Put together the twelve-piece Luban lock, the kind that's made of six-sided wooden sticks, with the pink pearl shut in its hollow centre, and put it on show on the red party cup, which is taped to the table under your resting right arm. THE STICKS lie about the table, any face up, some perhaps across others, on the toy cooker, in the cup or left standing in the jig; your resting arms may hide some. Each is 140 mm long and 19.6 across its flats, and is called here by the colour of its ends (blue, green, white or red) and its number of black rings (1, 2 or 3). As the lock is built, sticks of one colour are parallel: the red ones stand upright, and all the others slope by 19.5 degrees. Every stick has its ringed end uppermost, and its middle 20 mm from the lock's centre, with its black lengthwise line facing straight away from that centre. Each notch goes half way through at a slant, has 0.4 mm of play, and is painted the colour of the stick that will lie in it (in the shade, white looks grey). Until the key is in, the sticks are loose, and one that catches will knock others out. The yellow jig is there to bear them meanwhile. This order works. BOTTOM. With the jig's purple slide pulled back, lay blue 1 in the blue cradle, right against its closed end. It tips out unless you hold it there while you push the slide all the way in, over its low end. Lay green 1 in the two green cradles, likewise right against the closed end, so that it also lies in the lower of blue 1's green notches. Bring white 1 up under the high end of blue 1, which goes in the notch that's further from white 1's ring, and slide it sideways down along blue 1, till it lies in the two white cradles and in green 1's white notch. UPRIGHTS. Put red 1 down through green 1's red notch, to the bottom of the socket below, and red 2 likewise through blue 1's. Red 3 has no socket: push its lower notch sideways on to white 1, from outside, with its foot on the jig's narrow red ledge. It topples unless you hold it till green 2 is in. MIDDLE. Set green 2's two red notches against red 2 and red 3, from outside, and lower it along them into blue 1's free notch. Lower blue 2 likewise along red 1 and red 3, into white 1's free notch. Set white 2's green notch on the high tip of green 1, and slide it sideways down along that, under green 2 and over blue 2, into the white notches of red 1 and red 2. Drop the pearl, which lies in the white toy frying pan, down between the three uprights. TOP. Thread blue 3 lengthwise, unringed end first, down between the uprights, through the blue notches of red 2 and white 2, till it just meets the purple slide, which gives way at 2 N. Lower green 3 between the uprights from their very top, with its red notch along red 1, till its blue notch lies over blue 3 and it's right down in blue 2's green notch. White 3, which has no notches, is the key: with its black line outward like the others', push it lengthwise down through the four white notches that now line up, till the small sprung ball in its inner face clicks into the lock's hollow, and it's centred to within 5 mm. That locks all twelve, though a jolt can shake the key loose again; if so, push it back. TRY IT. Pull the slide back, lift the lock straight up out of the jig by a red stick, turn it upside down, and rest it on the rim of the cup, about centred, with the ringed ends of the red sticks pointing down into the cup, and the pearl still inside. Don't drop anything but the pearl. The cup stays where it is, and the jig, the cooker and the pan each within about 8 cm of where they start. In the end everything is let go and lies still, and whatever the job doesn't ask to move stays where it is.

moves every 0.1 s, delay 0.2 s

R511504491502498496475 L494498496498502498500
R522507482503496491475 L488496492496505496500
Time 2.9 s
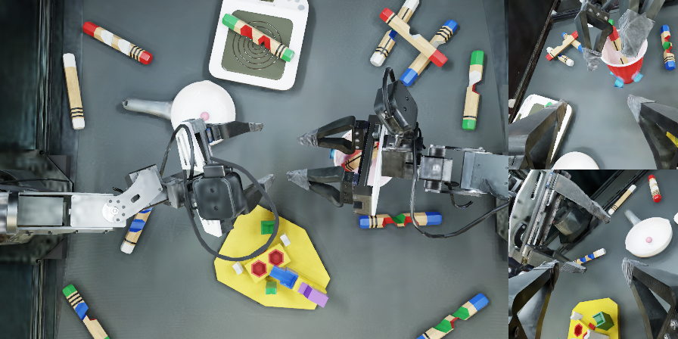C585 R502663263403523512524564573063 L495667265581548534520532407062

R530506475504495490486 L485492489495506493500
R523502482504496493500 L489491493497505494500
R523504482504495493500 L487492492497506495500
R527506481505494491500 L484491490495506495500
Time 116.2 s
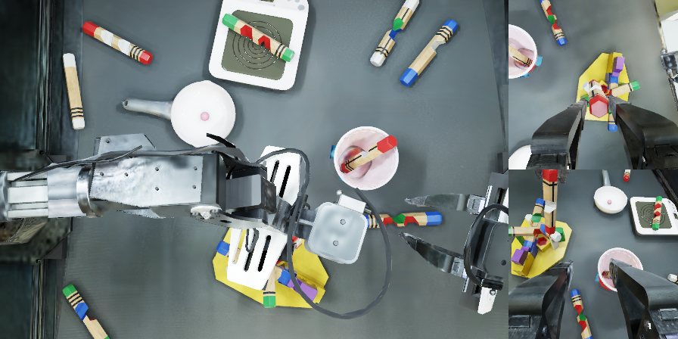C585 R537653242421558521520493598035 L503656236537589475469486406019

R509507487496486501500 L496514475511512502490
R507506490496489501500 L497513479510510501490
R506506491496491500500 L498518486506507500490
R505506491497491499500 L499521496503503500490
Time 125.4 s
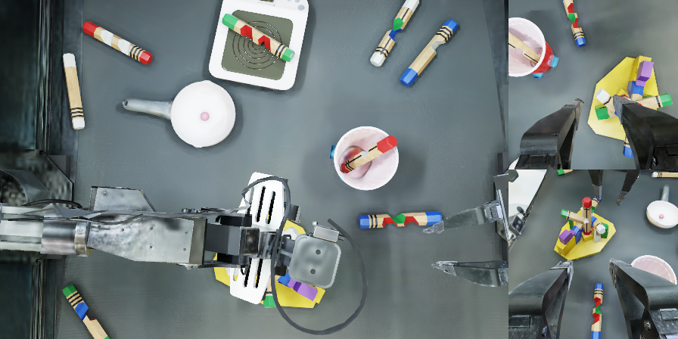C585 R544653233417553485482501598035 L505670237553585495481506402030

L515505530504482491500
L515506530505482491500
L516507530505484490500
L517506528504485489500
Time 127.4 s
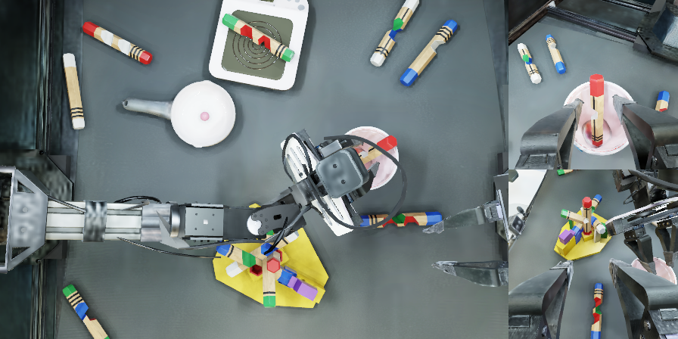C585 R544653233417553485482501598035 L533680266577546544550499413030

L500501500501500500500
hold
hold
hold
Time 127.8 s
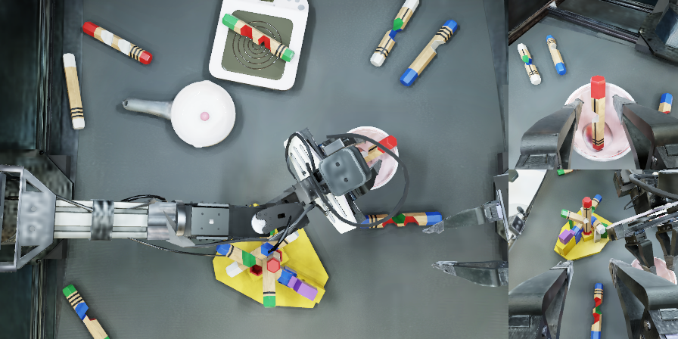C585 R544653233417553485482501598035 L534682267577546545551499414030

L500498501
L500498501
hold
L500498501
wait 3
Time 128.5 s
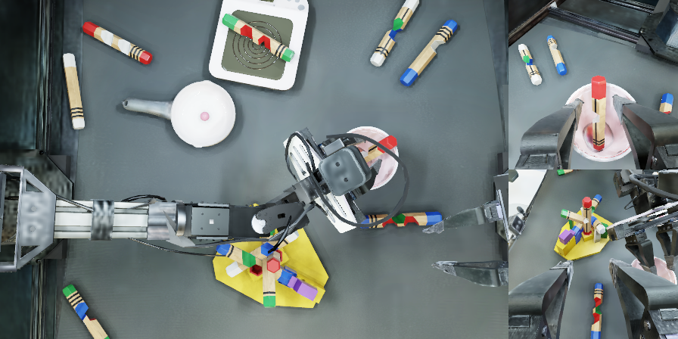C585 R544653233417553485482501598035 L534682267577545545551500414030

L500500500
hold
L507505501500501500500
L513507504
L512508503
L511507506500501500500
L511505507
L510506507
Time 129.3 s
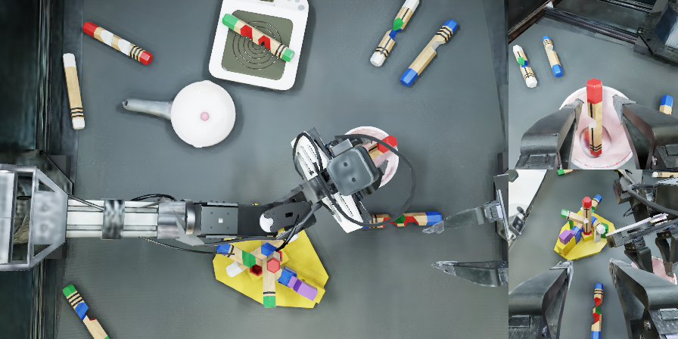C585 R544653233417553485482501598035 L537683267577545544550500413030

L508504507
L508504505
L508504504
L508503506
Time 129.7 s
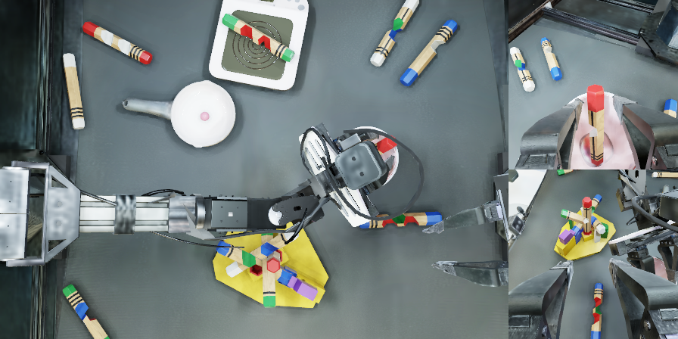C585 R544653233417553485482501598035 L539685269578545544549500413030

L505503505
L503501504
L502500504
L501500503
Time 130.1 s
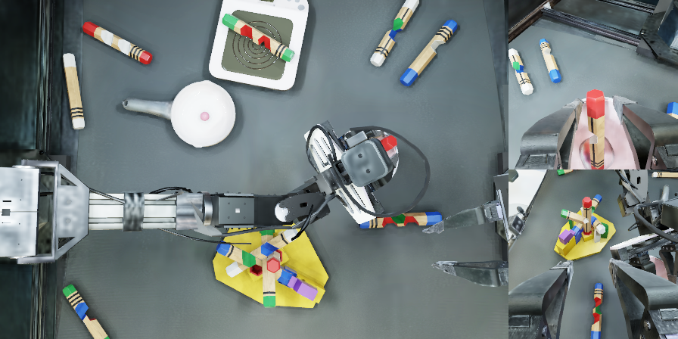C585 R544653233417553485482501598035 L541686270578545544549500413030

L501500502
L501501502
L501499502
hold
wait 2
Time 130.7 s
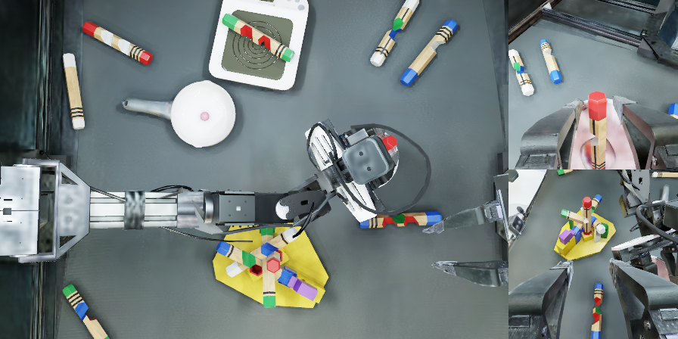C585 R544653233417553485482501598035 L542686270578545544549500413030

hold
hold
L501500499500500500470
L500501499500499500470
L500500499500500500481
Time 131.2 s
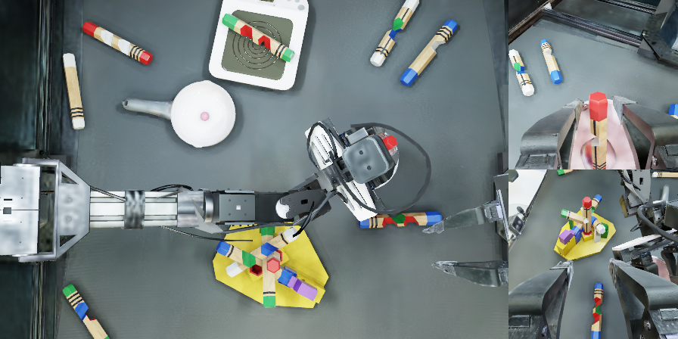C585 R544653233417553485482501598035 L542686270578545544549500413024

L500501500500500500481
L500500500500500500481
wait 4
L500494500500499499490
L500488501500499498490
L500476500
L500463499
L500452499
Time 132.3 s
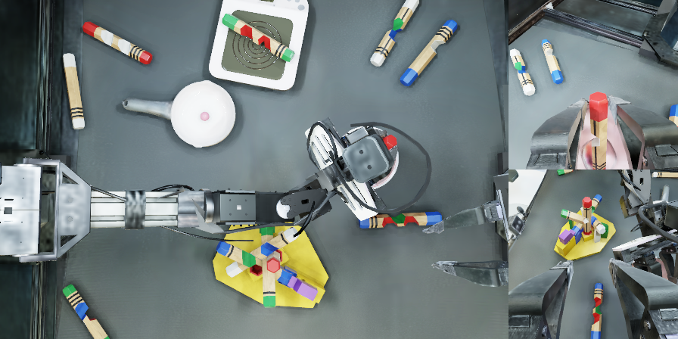C585 R544653233417553485482501598035 L542686271577545545550500413019

L500448498499500497490
R500501499 L499449498499500497490
R499501499499500499500 L499450498499500497490
R496500497504501498500 L499451498499500497490
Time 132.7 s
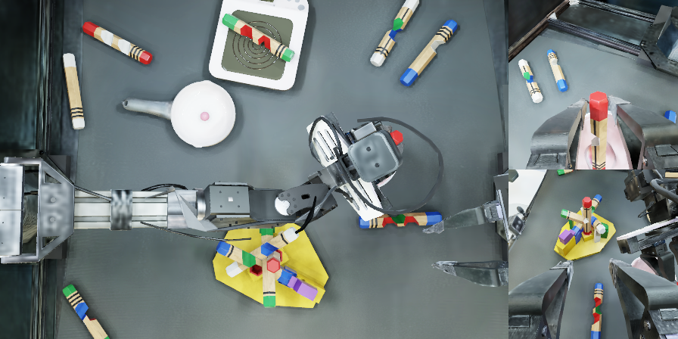C585 R544653233417553485482501598035 L541675271577546545550502413019

R492499497508502497500 L498453498
R489495495514502497500 L494456498494501496490
R487492498518504498500 L490457498489501494490
R484491500522505498500 L486466499484501490490
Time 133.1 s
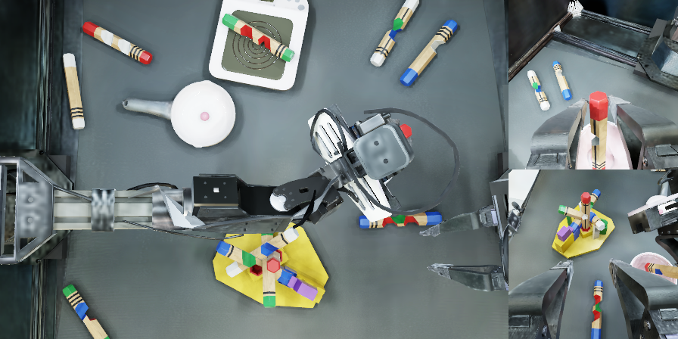C585 R543655232419557489485498599035 L541663271577546545550501413019

R483490500523506498500 L482476503480501488490
R483490501523507498500 L479487503479500489490
R483488501523507499500 L479492502479500489490
R482488502523507499500 L479493500479500489490
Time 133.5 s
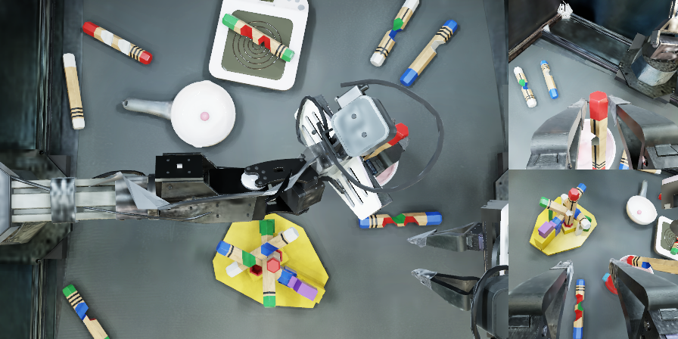C585 R538654231422562508490475596035 L537655270582546535548480414019

R482487501522507499500 L480492498479500489490
R483488501522508498500 L479492500480499489490
R484488501522508498500 L479494501480499489490
R484487501521508499500 L480495500480499488490
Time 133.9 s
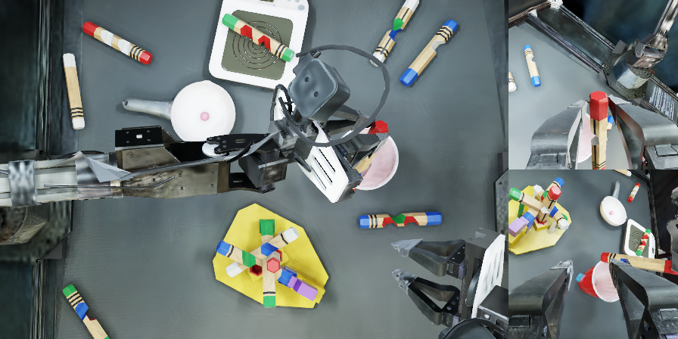C585 R532653230426560531495449586035 L530653271587543524544453423019

R484487501521508499500 L480494501479498488490
R484486501521508499500 L480495500480498488490
R484486501521508499500 L480496501480498489490
R484485501521508499500 L480495500480498488490
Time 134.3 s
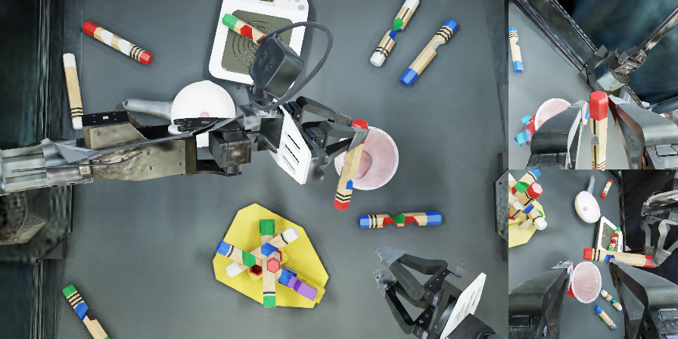C585 R527652230433552552498428570035 L524652271592535516537430439019

R484485501521508499500 L479496500481498488490
R484484502521509499500 L480496500481497488490
R485484502521509499500 L479496501480496488490
R485484503521509500500 L479496501480496488490
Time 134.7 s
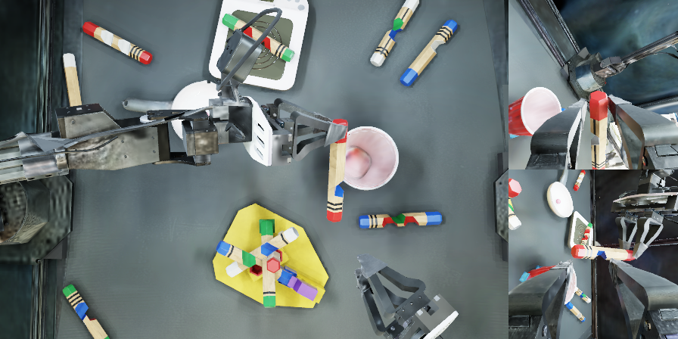C585 R521651229440539570499412548035 L518650271596525512528414458019

R485484502521508500500 L479496503480496488490
R483483508521509500500 L479497503481496488490
R483483512519508500500 L481498502483497488490
R488485513513506502500 L485500502488498492490
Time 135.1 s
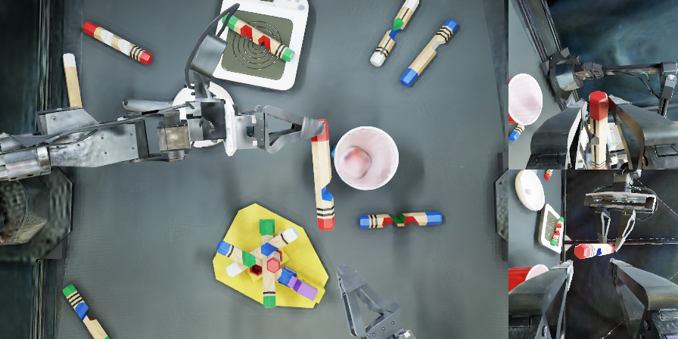C585 R515649228447521582497403523035 L511649271598514511516403482019

R492487514507504503500 L488500502491498494490
R495487514503503504500 L489500502492498495490
R496487514501502504500 L490500501493498495490
R496488514501502503500 L491500502494498495490
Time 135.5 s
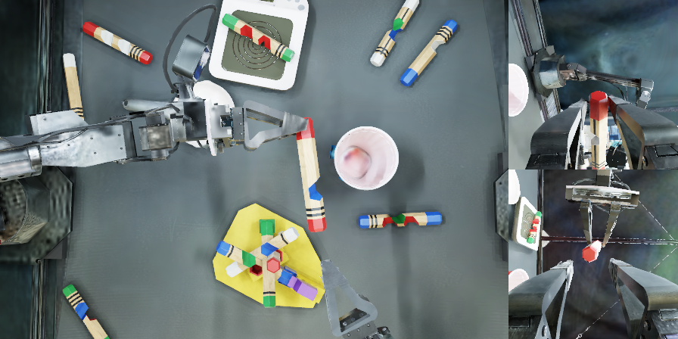C585 R511649230452510587496400509035 L507648272599506512506400496019

R496488513501501503500 L492501502494498496490
R497488513501501503500 L492501501494498496490
R498489512500501503500 L493502501495499497490
R500488510500501504500 L494502500497499498490
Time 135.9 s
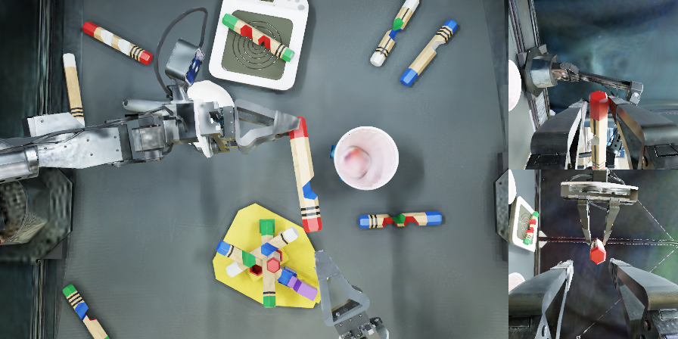C585 R509649233452509587496400508035 L505647272599502513501400503019

R502487509500502504500 L496502500
R503486508500502504500 L497502500
R503487508500502504500 L497502499
R503487508500502504500 L497503500
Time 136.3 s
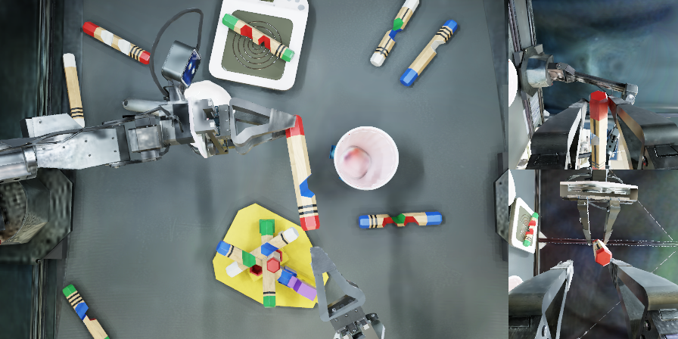C585 R508649234452509587496400508035 L504647272599500514499400507019

R504487507500502504500 L498502499
R503488507500502504500 L499502499
R503488506500501503500
R502490504
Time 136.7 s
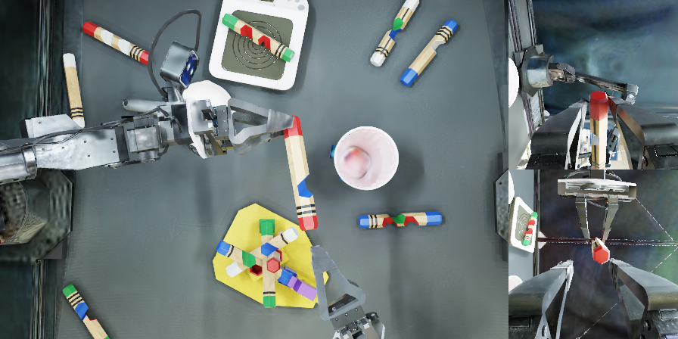C585 R508648235453508588496400508035 L503648272599500515499400507019

R501494502
R501498500
hold
hold
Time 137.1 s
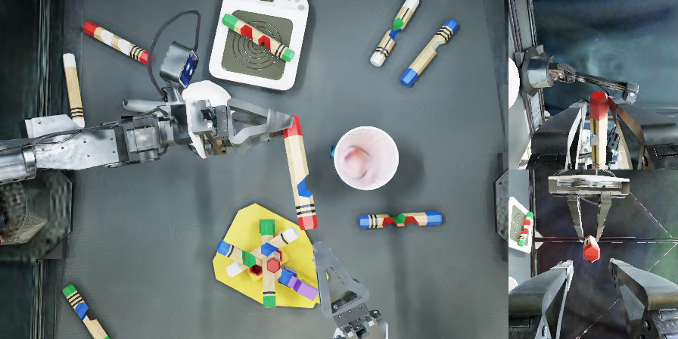C585 R509646236453508588499400508035 L503648272599500515499400506019

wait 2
R501497500499500501500
R501496500499500502500
R498498508
R495500514500499501500
R495501514
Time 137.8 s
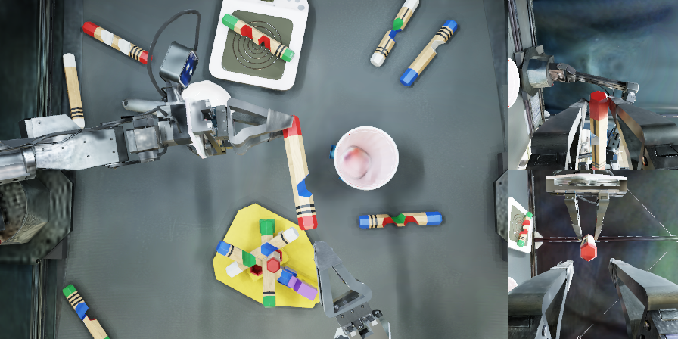C585 R509645236453508588500400509035 L503648272599500515499400506019

R495501513
R494502509
R495501507
R495501507
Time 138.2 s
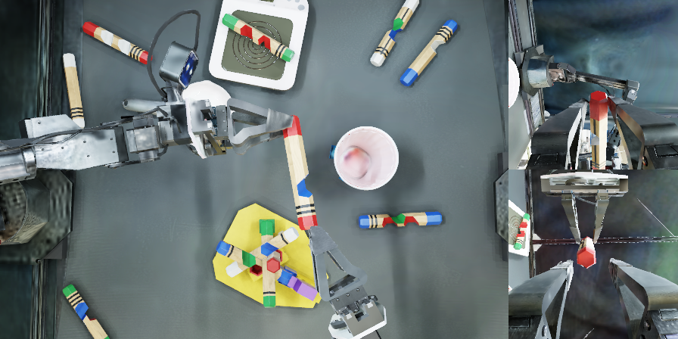C585 R507645241453507588501400509035 L503648272599500515499400506019

R496501507
R496502508
R496502507
R497504504501499499500
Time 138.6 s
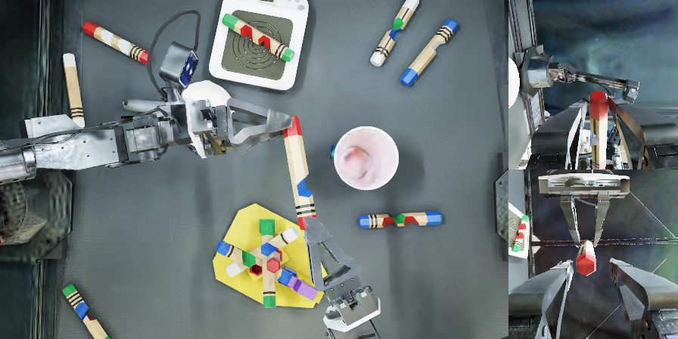C585 R506645243452507588501400509035 L503648272599500515499400506019

R497505501502499498500
R498504499
R498504499
R498505500
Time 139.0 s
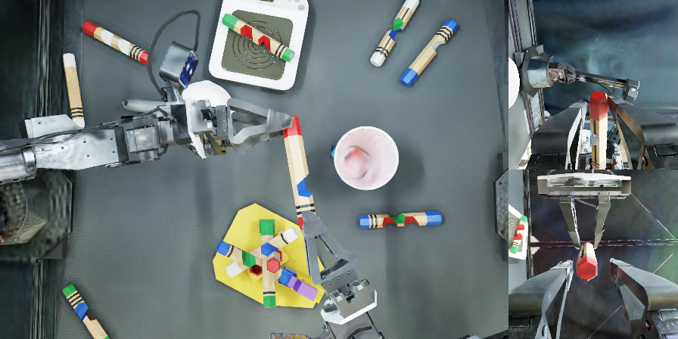C585 R505645245452507588501400508035 L503648272599500515499400506019

R498504499
R498504499
R498504499
R499504499
R499504500
R499503499
R499502500
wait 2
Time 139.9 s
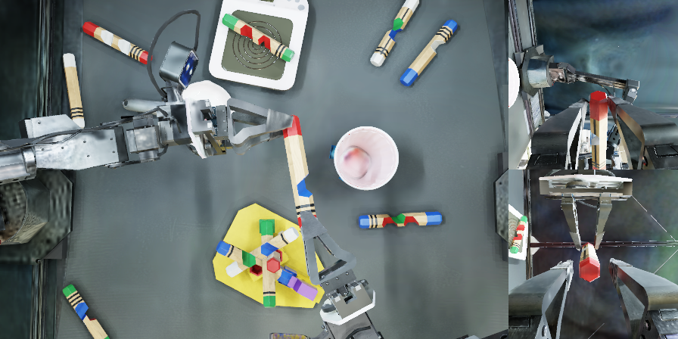C585 R505646244452507587500400508035 L503648272599500515499400506019

hold
hold
R500501500499500500465
R500500500499500500465
R500499500500500500479
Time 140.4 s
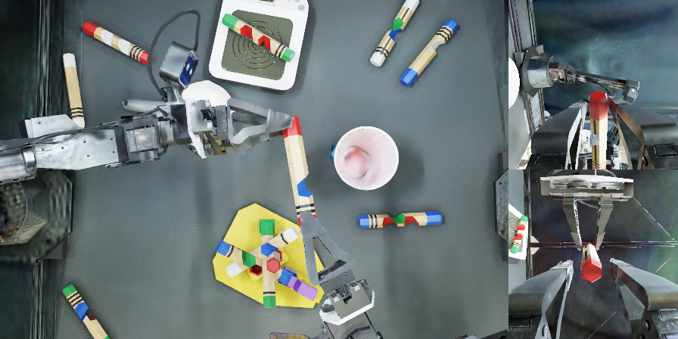C585 R505646244452507587500400507028 L503648272599500515499400506019

R501500500500500500481
R500500500499500500481
R500500500500500500481
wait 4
L500500500500500500517
L500499501500500500517
L500500501500500500514
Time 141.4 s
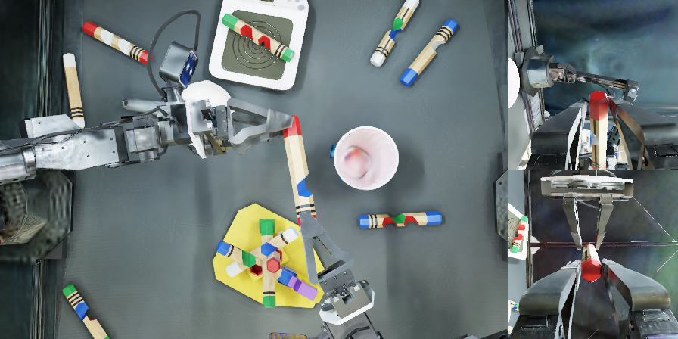C585 R505646244452507587499400507019 L503648272599500515499400506020

hold
hold
hold
hold
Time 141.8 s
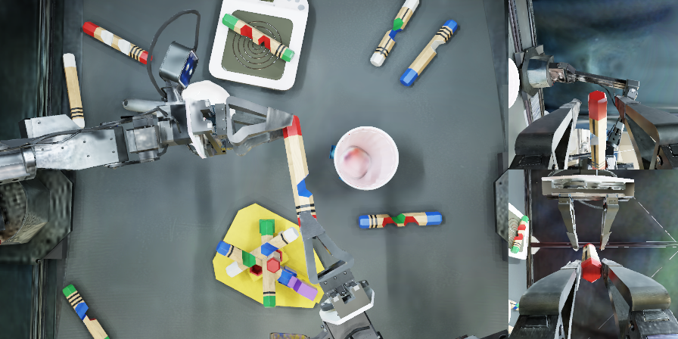C585 R505646244452507587499400508019 L503648272599500515499400506035

L489501498
L477500496
R499499499 L468500494503500502500
R499498498 L465501493506500503500
R498497496497499499490 L470504489512500506500
R496495493495498499490 L475506487516501509500
